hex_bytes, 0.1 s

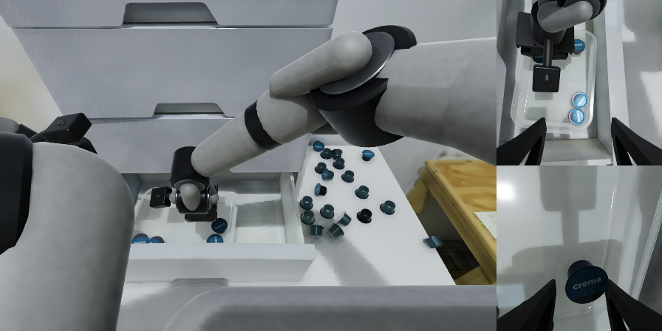R -108 521 356, -6 94 34, -1 -34 94, 42. L -259 330 268, 61 79 0, 0 0 -100, 56. Base. Camera 589, 0 72 70, 100 0 0

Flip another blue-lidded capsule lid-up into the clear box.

82580975E8197FD8098AB800800800800800800602800800800
